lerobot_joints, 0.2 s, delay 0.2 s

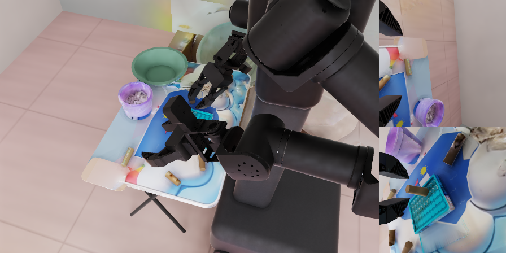R joints 0 -42 58 -134 152 -58 27, 228 -35 90, 47 38 -80, -77 62 -17, 34. L joints 57 12 3 -143 7 25 -2, 275 216 182, 82 -15 -55, -17 -99 1, 94. Camera 23 671 892, 19 -59 -79, -95 -30 0
{"right_j1.pos": -0.3, "right_j2.pos": -41.5, "right_j3.pos": 57.6, "right_j4.pos": -134.1, "right_j5.pos": 151.6, "right_j6.pos": -57.6, "right_j7.pos": 27.4, "right_grip.pos": 36, "left_j1.pos": 56.6, "left_j2.pos": 11.7, "left_j3.pos": 2.8, "left_j4.pos": -142.8, "left_j5.pos": 6.8, "left_j6.pos": 25.1, "left_j7.pos": -1.8, "left_grip.pos": 100}

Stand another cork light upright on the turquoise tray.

{"right_j1.pos": -39.8, "right_j2.pos": -41.9, "right_j3.pos": 79.4, "right_j4.pos": -135.1, "right_j5.pos": 148.3, "right_j6.pos": -79.9, "right_j7.pos": 0.3, "right_grip.pos": 41, "left_j1.pos": 56.6, "left_j2.pos": 11.7, "left_j3.pos": 2.8, "left_j4.pos": -142.8, "left_j5.pos": 6.8, "left_j6.pos": 25.1, "left_j7.pos": -1.8, "left_grip.pos": 100}
